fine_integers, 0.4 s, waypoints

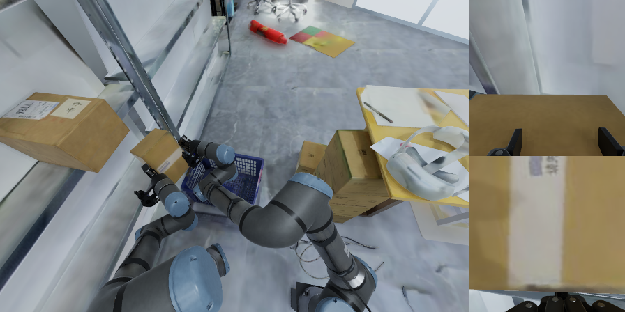R 566 419 626, 32 90 -30, 11 27 96, 0. L 402 501 624, 55 76 -36, 14 34 93, 75. Camera 83 -4 1328, 52 16 -84, 16 -98 -8
56646,41886,62558,4229,23482,17366,16,40220,50054,62355,6243,22211,14886,7503

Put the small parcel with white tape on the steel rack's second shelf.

55433,49198,61215,2821,21887,19956,3,40141,55584,61422,5708,20706,17187,7474
